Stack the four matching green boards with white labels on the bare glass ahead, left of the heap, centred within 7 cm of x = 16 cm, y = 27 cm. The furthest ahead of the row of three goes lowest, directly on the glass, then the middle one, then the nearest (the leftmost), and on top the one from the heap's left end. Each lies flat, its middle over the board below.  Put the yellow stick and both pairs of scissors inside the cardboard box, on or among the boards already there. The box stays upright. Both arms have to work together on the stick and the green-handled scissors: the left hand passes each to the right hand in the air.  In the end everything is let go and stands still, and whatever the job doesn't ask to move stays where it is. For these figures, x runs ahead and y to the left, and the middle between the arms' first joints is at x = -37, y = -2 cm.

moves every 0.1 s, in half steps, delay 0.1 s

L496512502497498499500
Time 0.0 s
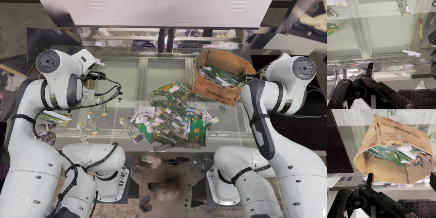C563 R599679384502587549400501503088e577636234 L418679387500588548400497505088e424637237

L494524505
L483554512491494500500
L475574518488490499500
L468600526483486497500
L465612529483486497500
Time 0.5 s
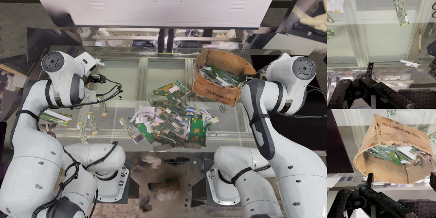C563 R599679384502587549400501503088e577636234 L415692389499591541400499499088e425631244

L463620530481486498500
L463618530483484497500
L466616527483484497500
L468616526481486498500
L471618524480486496500
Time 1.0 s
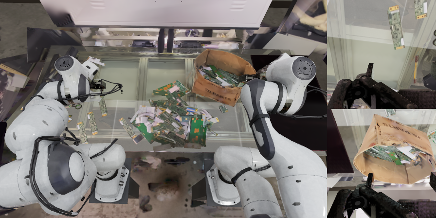C563 R599679384502587549400501503088e577636234 L405726396497597522401501484088e425614277

L472620526480484496500
L480622523482484495500
L483620521483486497500
L486604517485488496500
L489590514486490498500
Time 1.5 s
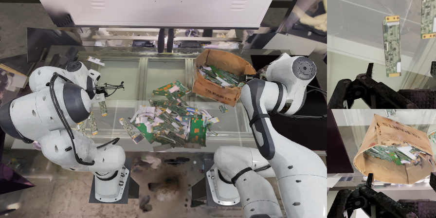C563 R599679384502587549400501503088e577636234 L400755399499600506404501471088e423611312

L493558510492494497500
L496536506495496498500
L499512503
hold
hold
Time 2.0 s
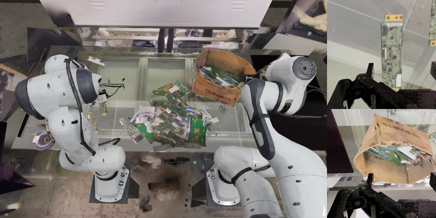C563 R599679384502587549400501503088e577636234 L398767401500600500406500466088e424615329

hold
hold
L506514504500500500483
L513526509500500500483
L514544511500500500481
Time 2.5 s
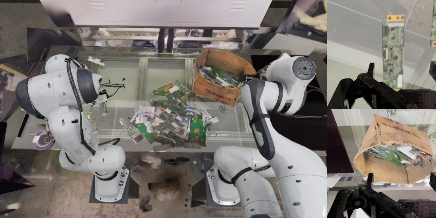C563 R599679384502587549400501503088e577636234 L400769401500600500406500466075e425616331

L509550509500500500491
L502534504502500499495
L499514503
L499498503502500499460
L500498500500500500460
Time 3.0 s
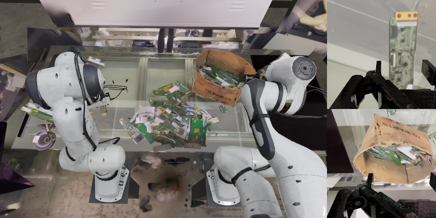C563 R599679384502587549400501503088e577636234 L401776402501600500406501466065e425620339

L502500499500500500460
L500500500500500500460
L501494497500500500460
L499496498501500502461
L499496498501500502461
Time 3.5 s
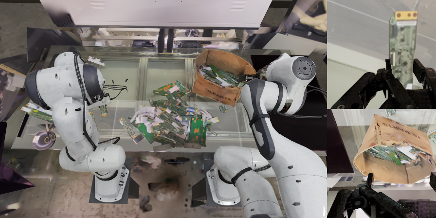C563 R599679384502587549400501503088e577636234 L401776402501600500406501466039e425620338

L499498498500500500461
hold
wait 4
L500490500
L500478500
L508452503498496501490
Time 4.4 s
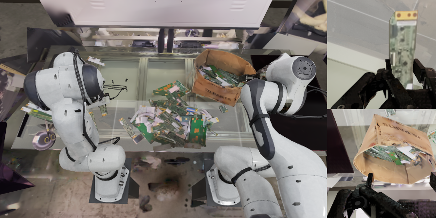C563 R599679384502587549400501503088e577636234 L401774402501600500406501466039e425619336

L516436506499494503490
L554440526501492502490
L580458540500490500490
L602486555498490501490
L599498558498490501490
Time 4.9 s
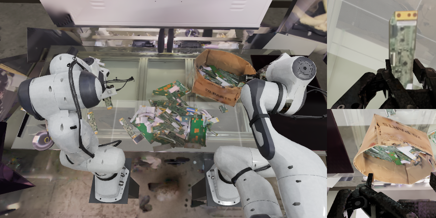C563 R599679384502587549400501503088e577636234 L417761410501600501409501459039e429615328

L596508557498490501490
L599510558500490500490
L588528552500492500490
L573548544500492500490
L538558526
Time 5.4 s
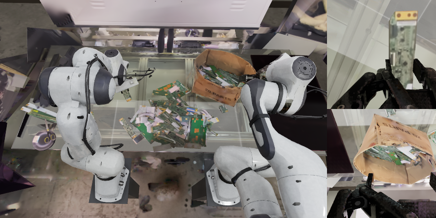C563 R599679384502587549400501503088e577636234 L439765422501600500412501452039e436619336

L516552515
L499534503
L499522503
L502510504
L500508504
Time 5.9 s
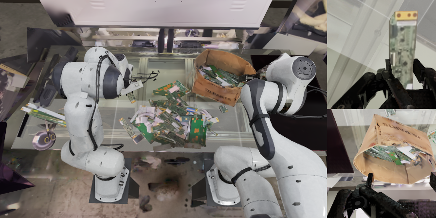C563 R599679384502587549400501503088e577636234 L443774424501600500413501451039e439624345

L499506503500500500527
L501506502500500500527
L501504502501500502527
L499504503501500502520
L499504503500500500511
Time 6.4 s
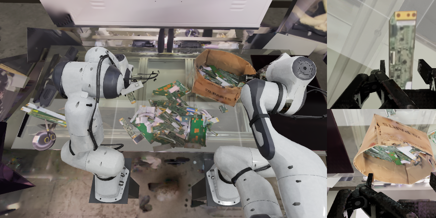C563 R599679384502587549400501503088e577636234 L443775425501600500413501451064e440625346

hold
hold
hold
hold
hold
